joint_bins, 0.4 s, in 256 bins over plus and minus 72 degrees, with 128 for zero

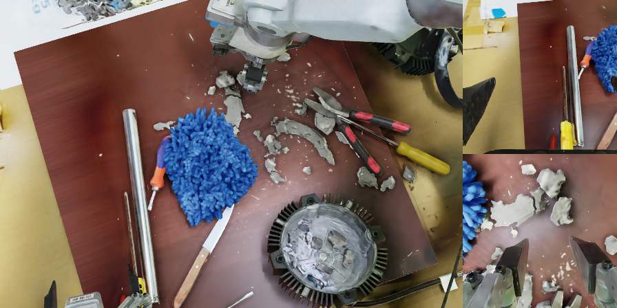R joints 14 77 -105 51 92 -38 -15, 545 -129 66, 4 6 -100, 77 -64 -1, 40. L joints 114 -74 -30 -123 -10 14 -2, 308 213 209, 82 -12 -57, -15 -99 -1, 101. Camera 121 82 1194, 27 -11 -96, -37 -93 0

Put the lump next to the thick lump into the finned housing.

126 131 124 122 130 130 125 103 128 128 128 128 128 128 128 255
